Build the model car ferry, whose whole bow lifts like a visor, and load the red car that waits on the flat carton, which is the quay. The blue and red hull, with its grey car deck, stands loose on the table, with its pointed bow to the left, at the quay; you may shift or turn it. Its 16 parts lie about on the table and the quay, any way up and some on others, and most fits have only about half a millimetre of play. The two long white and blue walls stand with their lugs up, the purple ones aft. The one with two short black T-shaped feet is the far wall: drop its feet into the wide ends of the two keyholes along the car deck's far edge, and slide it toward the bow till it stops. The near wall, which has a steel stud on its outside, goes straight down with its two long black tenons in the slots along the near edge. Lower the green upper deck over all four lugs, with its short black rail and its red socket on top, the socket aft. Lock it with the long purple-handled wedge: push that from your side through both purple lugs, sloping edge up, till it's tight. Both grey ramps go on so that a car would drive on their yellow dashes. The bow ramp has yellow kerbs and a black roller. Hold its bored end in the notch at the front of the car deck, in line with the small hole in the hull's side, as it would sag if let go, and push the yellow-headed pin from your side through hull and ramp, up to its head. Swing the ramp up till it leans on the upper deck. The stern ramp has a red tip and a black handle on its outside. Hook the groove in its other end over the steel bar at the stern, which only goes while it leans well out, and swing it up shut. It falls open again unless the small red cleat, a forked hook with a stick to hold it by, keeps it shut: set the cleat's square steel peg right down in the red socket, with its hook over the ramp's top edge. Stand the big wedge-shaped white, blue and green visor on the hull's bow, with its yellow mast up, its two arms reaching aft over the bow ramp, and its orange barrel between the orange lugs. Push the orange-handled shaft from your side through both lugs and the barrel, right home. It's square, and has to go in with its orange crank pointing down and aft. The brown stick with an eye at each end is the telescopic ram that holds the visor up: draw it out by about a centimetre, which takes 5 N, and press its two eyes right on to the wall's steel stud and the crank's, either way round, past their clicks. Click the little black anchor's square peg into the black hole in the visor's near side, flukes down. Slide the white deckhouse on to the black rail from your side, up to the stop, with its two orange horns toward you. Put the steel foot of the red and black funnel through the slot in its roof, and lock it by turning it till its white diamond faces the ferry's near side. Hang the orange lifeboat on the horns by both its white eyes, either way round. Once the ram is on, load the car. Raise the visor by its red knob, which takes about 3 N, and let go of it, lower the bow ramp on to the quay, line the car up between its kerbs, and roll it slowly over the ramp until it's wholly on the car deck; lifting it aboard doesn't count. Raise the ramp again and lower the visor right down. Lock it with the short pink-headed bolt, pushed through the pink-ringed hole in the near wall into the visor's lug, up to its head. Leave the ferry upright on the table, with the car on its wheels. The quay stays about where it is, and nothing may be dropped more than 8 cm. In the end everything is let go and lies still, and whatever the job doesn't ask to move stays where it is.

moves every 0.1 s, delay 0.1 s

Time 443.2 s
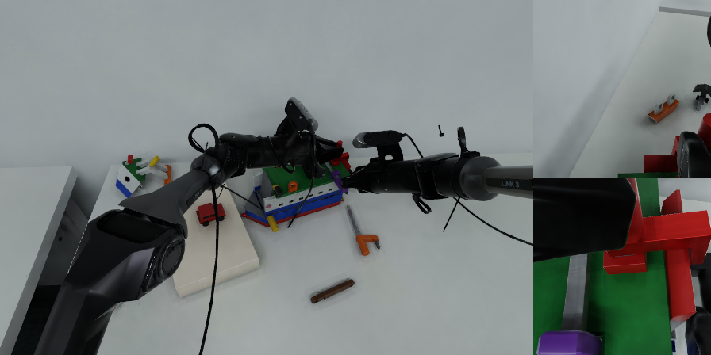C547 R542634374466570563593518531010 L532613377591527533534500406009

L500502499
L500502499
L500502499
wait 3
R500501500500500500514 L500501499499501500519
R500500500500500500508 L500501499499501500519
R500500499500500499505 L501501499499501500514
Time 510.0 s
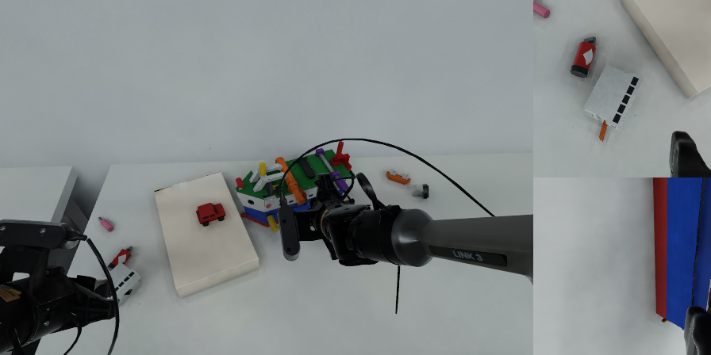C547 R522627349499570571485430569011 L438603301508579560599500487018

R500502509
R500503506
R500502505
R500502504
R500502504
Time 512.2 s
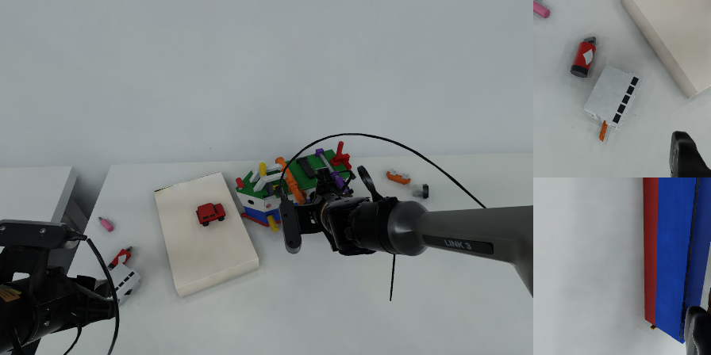C547 R522627354498570572483429568011 L438603301508580560599500487018

R500500499
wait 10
R500500501
R499500502
R499500503
R498499504
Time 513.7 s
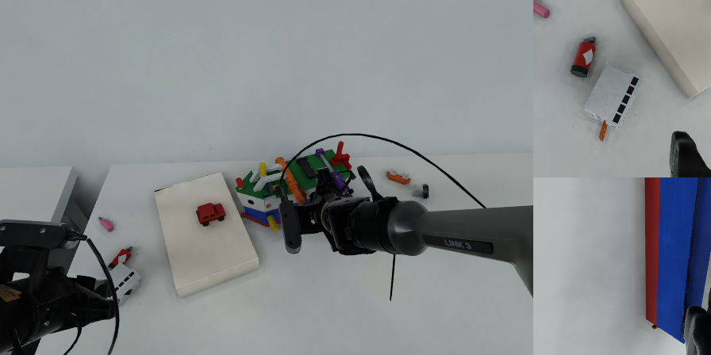C547 R522627354498570572483429569011 L438603301508580560599500487018

R499500505
R499500505
R500501504
R500500503
R500501502
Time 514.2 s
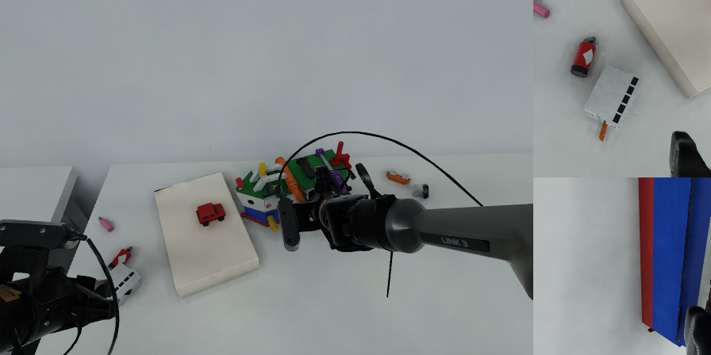C547 R521627355498570572483429569011 L438603301508580560599500487018

R500500502
R500500502
hold
hold
hold
hold
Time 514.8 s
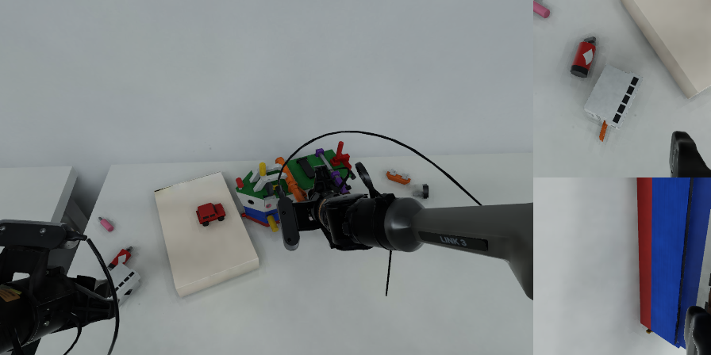C547 R521627355498570572482429568011 L438603301508580560599500487018

hold
R501501500
hold
R500501501
R499501503
R499500505
R499501506
R498501506
R498501506
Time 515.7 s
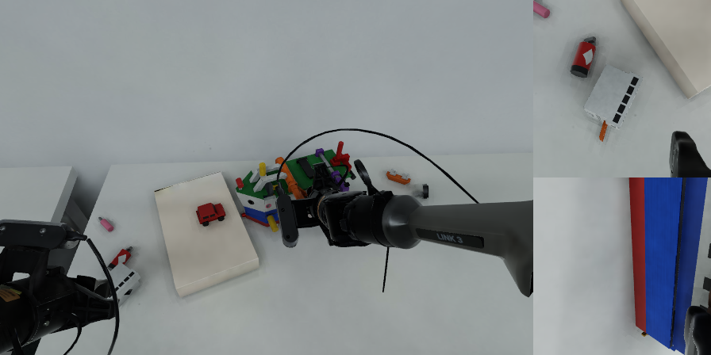C547 R521627357498569572483429568011 L438603301508580560599500487018

R499501505
R499501505
R499501503
hold
hold
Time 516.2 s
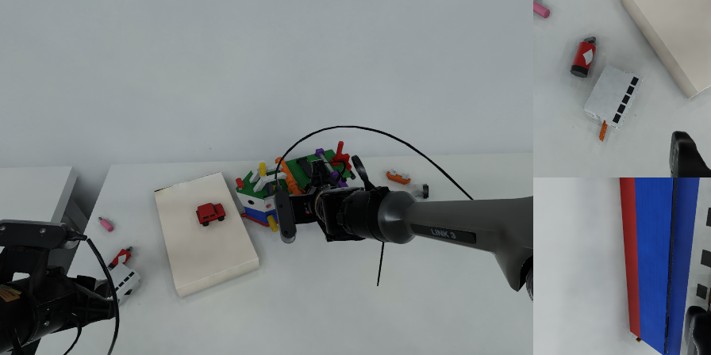C547 R520627358498570572483429568011 L438603301508580560599500487018

hold
hold
R500501501500500499514 L497507506495504502540
R500501501500500500508 L495514513489508505540
R500501501500500500505 L494518519484512507526
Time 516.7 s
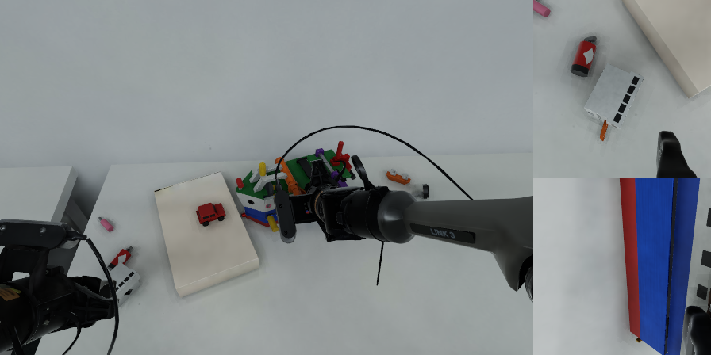C547 R520628358498570571483429569016 L438604302508581558599501485041

L494520521482513507507
R500490490 L493521521481514508500
R501482481500500501500 L493522520481515508500
R508478472499504505500 L492522519481516509500
R513478467499508508500 L492522519481516509500
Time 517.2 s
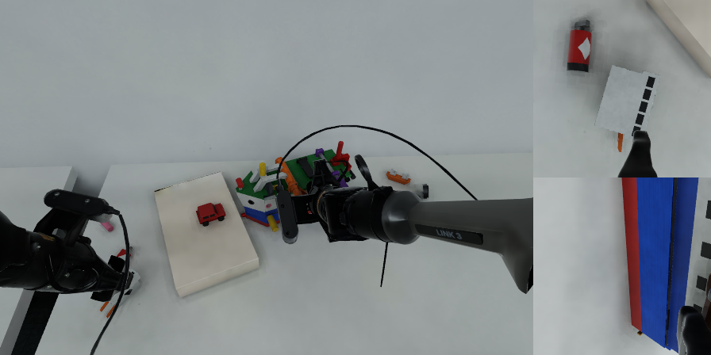C547 R521624355498570571484429569019 L436614311508595532594503466057

R521484467498513511500 L491523519480515509500
R526488469498517514500 L492523519480515509500
R528491471497519516500 L493521516481515508500
R528492472497519517500 L493519514482514507500
R528492472497519517500 L495512508488510505500
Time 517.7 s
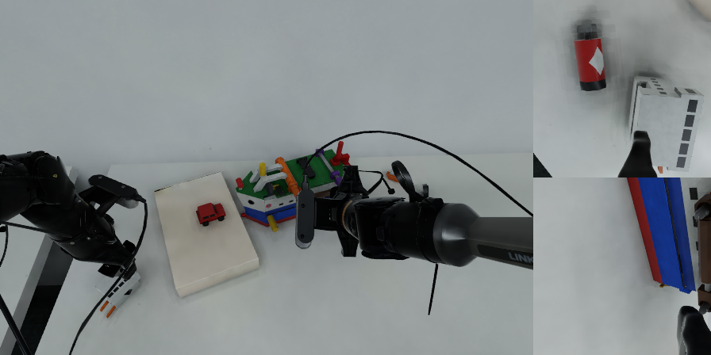C547 R529619345499571570507430571019 L433621319502600508587502451057

R529492472497519517500 L497507503493506503500
R528492472497519517500 L499503500497504502500
R527492472497518518500 L500502500499503501500
R527493472497518518500
R527494472497518517500
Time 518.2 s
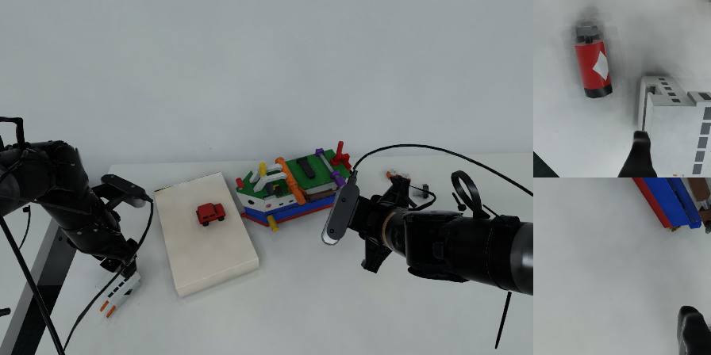C547 R542615334501574568543439566019 L432623320500600501584500446057

R526494472497518517500
R526494472498518518500
R526494472498518518500
R525494472497518518500
R525494472497518518500
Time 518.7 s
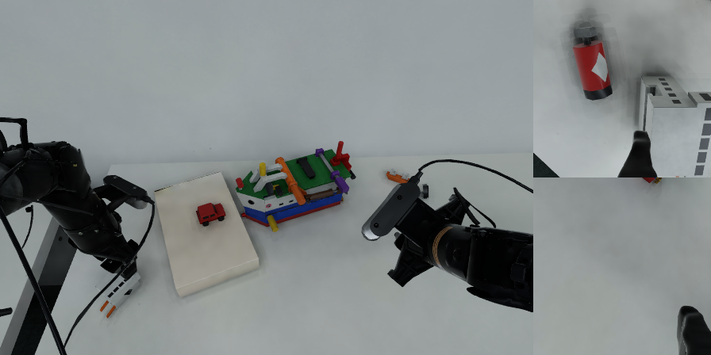C547 R552612325501575566568451555019 L432624320500600501583501445057

R525494472497517518500
R525495472497517517500
R525495472497516516500
R524495472497516516500
R525496472497516515500
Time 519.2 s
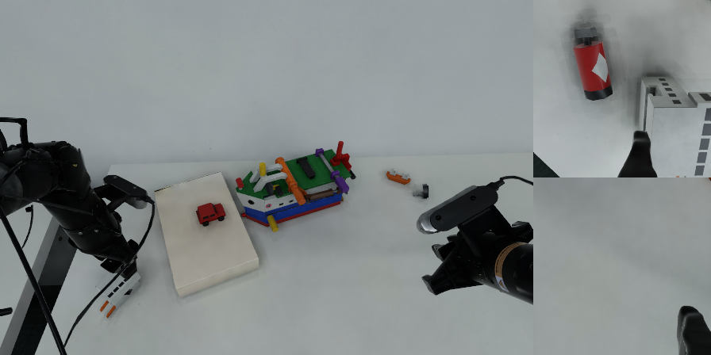C547 R564607314499577564591474533019 L432624320500600501583501445057

R518499479497511510500
R515500481497509509500
R514500482497508508500
R514500482497508508500
R510501484497506507500
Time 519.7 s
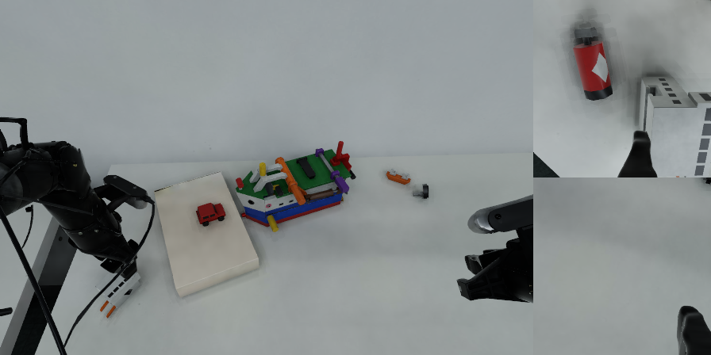C547 R571605307498578562598488518019 L432624320500600501583501445057

R508502486498505506500
R507502488498504505500
R506502489498504504500
R506502489498504504500
R505502489499504504500
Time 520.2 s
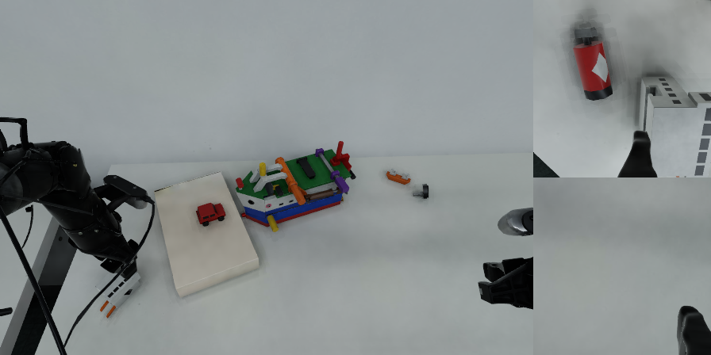C547 R574604304497579561599496510019 L432624320500600501583501445057

R505502489499503504500
R503503491499502503500
R501503494
R500504495
R499503496
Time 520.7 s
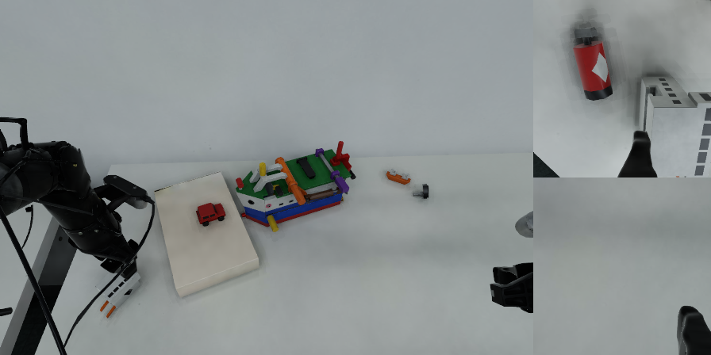C547 R576604302497579562600499507019 L432624320500600501583501445057

R499503496
R499504496
R499503497
R499502498
hold
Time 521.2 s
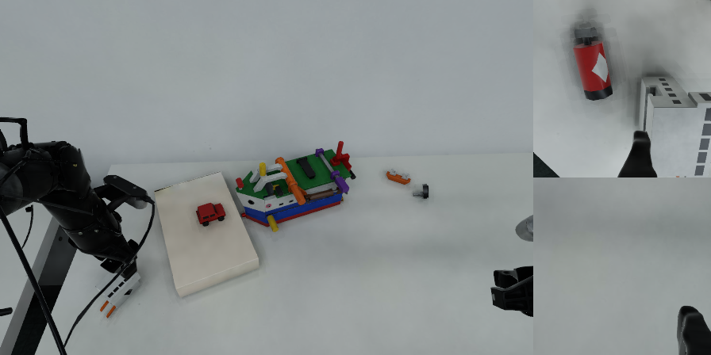C547 R576605301496579561600499507019 L432624320500600501583501445057

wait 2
L500508500
L500514500
L500516500
L500516500
L500515501
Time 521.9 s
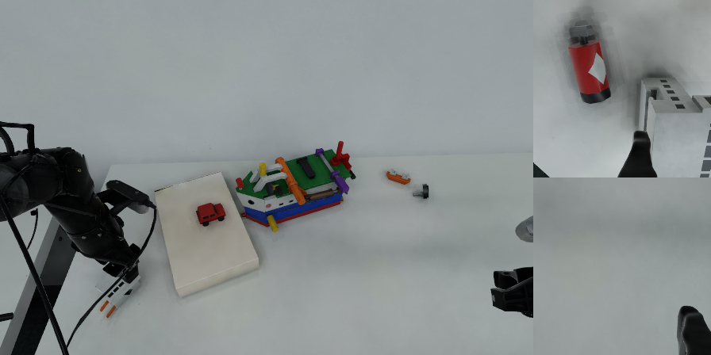C547 R576605301496579561600499507019 L432628320500600499583500445057

L500513500
L500510500
L500509500
L500510500
L500511500
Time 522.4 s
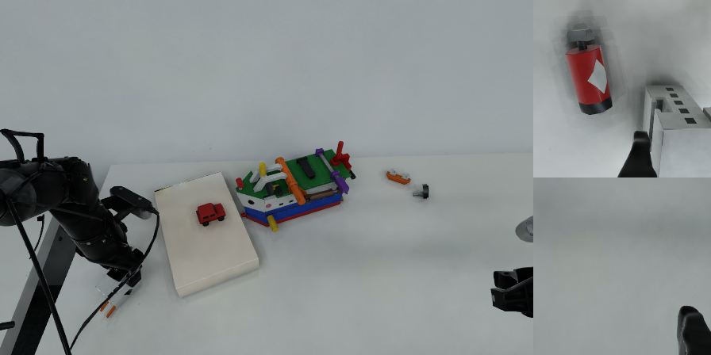C547 R576605301496579561600499507019 L432631320499600499583500445057

L500511499
L500508499
L501505500
L501503500
L501502500
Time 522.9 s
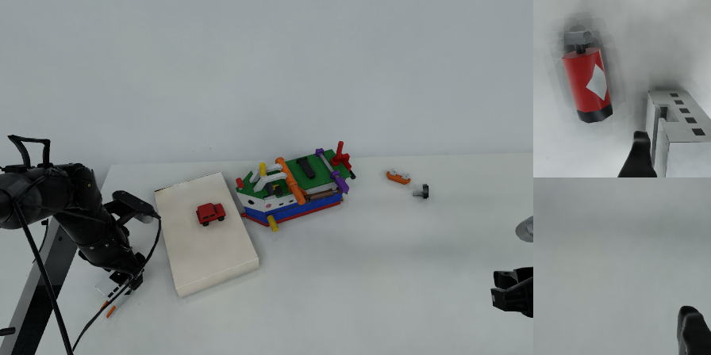C547 R576605301496579561600499507019 L432633320499600499583500444057

hold
L500502500
hold
hold
hold
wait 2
